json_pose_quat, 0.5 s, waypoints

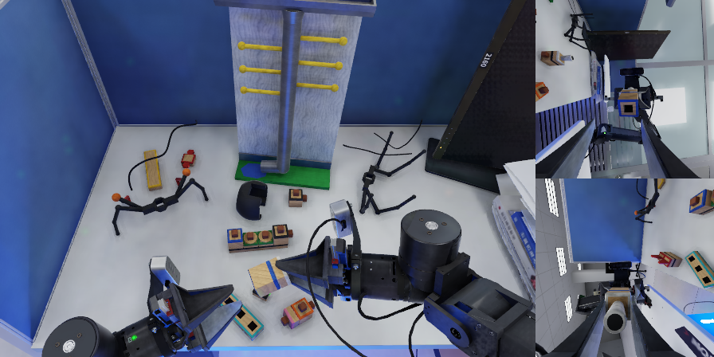R 226 -36 239, 21 95 -22, 1 -22 -97, 31. L 199 43 210, 40 -91 12, -7 10 99, 58. Camera -2 2 703, 65 -3 -76, -3 -100 1
{"right": {"position": [0.226, -0.036, 0.239], "rotation": [0.620, -0.777, 0.061, -0.088], "gripper": 0.031}, "left": {"position": [0.199, 0.043, 0.210], "rotation": [0.730, 0.651, 0.130, 0.161], "gripper": 0.058}}

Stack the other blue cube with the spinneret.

{"right": {"position": [0.215, -0.034, 0.233], "rotation": [0.640, -0.762, 0.046, -0.084], "gripper": 0.000}, "left": {"position": [0.191, 0.033, 0.216], "rotation": [0.748, 0.637, 0.121, 0.140]}}
